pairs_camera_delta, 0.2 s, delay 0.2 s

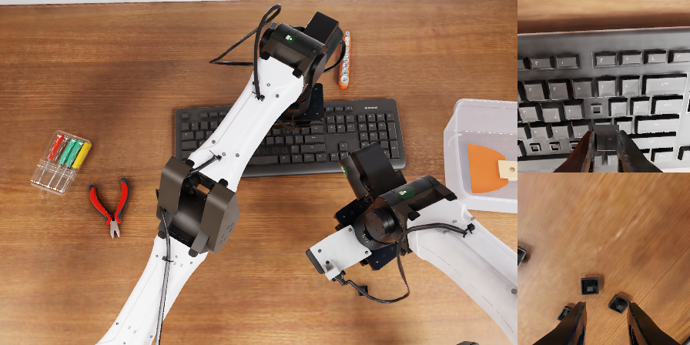R 155 112 849, -12 29 95, -57 -80 17, 27. L 57 -90 931, 3 30 95, 100 -3 -2, 15. Camera 897, 1 -36 -93

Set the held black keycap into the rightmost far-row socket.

R: position x=+12 y=+7 z=+18 rotation rx=-0.7 ry=+4.9 rz=-1.2 grip=-1 | L: position x=-6 y=+5 z=+18 rotation rx=-0.7 ry=-2.4 rz=-1.4 grip=-3
